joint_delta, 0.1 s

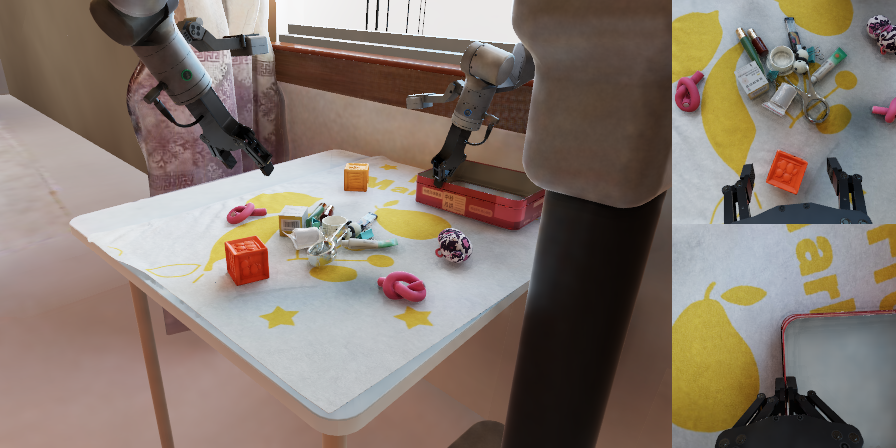R joints 27 47 -57 -112 114 36 -72, 369 -171 58, 31 2 -95, 7 -100 1, 2. L joints -65 75 78 -96 -35 22 -63, 392 268 179, 7 -55 -83, -98 -21 5, 72. Camera -225 623 384, 70 -60 -40, -65 -76 0

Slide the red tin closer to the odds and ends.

R549465460528523475476498 L505512499546492414457500
